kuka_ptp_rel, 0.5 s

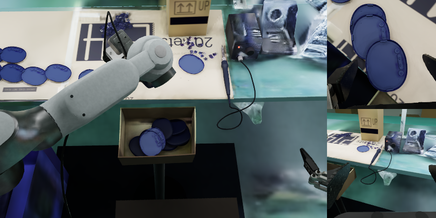R joints -99 63 74 134 41 -31 -26, 422 -327 199, 94 26 -23, 27 -96 0, 100. L joints -21 -78 62 -58 -140 -4 -83, 706 141 37, 39 37 -84, 69 -72 0, 83. Camera 110 10 845, 53 -1 -85, -2 -100 0

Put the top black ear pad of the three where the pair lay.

L: PTP_REL {A1 0.03, A2 -0.67, A3 5.06, A4 0.87, A5 -2.77, A6 -2.38, A7 3.35}
L: GRIP(75.7)
